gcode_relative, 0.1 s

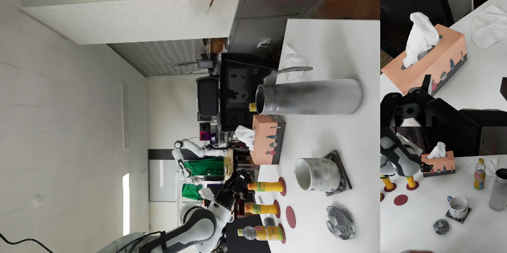R 661 27 230, 77 -37 -52, -55 -80 -25, 84. Camera 102 -614 386, 81 58 7, 5 6 -100

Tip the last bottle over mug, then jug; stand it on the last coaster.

G91 G1 X2.9 Y-13.5 Z-4.0 A-0.1 B0.0 C-1.3 S84.4
